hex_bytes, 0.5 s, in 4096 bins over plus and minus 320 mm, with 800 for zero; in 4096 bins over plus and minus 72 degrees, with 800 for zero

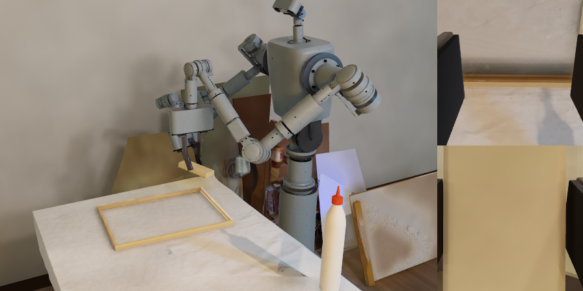R -104 808 1959, 30 91 -29, -70 1 -71, 51. L -94 627 1622, 0 100 0, 91 0 41, 46. Camera 875, 0 34 94, 100 0 0

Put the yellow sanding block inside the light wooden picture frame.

89987E8637DE80D84DE367FD7F77F78048007FA7D1
